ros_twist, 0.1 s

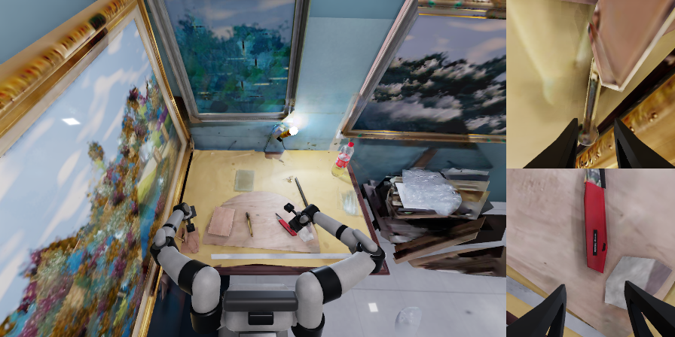R 405 -224 127, 15 14 -98, 64 -77 -1, 49. L 503 421 40, 24 37 -90, -43 87 24, 29. Camera -57 30 1223, 62 -2 -79, -1 -100 2

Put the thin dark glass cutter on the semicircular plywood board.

right_twist: {linear: {x: 0.000, y: 0.000, z: 0.000}, angular: {x: 0.00, y: 0.00, z: 0.00}}
right_gripper: {position: 0.050}
left_twist: {linear: {x: 0.011, y: 0.013, z: -0.028}, angular: {x: 0.00, y: 0.00, z: 0.00}}
left_gripper: {position: 0.030}
